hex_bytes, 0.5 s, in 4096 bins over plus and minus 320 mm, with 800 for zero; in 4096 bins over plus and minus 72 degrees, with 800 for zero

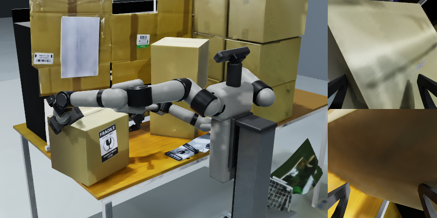R -209 699 1694, -76 48 -44, -53 -85 -1, 88. L -398 613 1522, 5 54 84, 82 -50 27, 90. Camera 885, 0 34 94, 100 0 0

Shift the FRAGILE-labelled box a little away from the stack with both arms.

7E37657DF7E281B7DD02D7BE7788088098197FB021
